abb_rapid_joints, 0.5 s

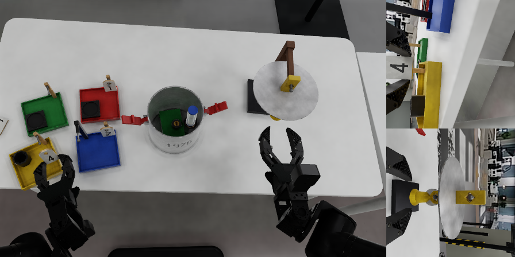R joints -21 -67 80 -110 -53 -31 -53, 475 -289 161, 97 -5 -22, -6 -100 -2, 47. L joints -34 55 -105 -101 -111 48 -75, 416 339 54, 79 40 -47, -46 89 -2, 35. Camera 168 21 962, 36 -9 -93, -2 -100 8
T_ROB_R: MoveAbsJ [-21.2,-67.5,80.3,-110.3,-53.3,-31.3,-52.9], vmax, fine, tool0;
T_ROB_R: g_MoveTo 47.0;
T_ROB_L: MoveAbsJ [-34.2,55.0,-105.5,-101.3,-110.6,47.8,-75.4], vmax, fine, tool0;
T_ROB_L: g_MoveTo 35.2;

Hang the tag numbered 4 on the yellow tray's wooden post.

T_ROB_R: MoveAbsJ [-22.6,-65.0,79.4,-107.7,-54.0,-29.7,-53.8], vmax, fine, tool0;
T_ROB_R: g_MoveTo 46.1;
T_ROB_L: MoveAbsJ [-34.8,54.7,-104.8,-99.2,-108.5,47.3,-73.9], vmax, fine, tool0;
T_ROB_L: g_MoveTo 0.0;
